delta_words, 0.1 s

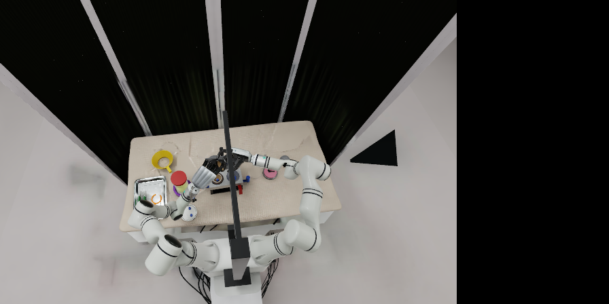R -38 1023 535, -76 -25 -61, -61 -8 79, 74, tips -21 76 135, -33 136 151, -43 76 115, -55 77 96, -72 81 90. L -57 1017 523, 76 25 61, 39 -91 -12, 59, tips 13 79 130, 30 127 154, 28 82 89, 43 83 79, 60 85 70. Camera 1340, -2 86 51, 100 2 0

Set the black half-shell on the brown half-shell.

R left 5 up 3 near 3 tipaway 0 open 5t500500500i500500500 L right 0 close 18t500500500i500499500
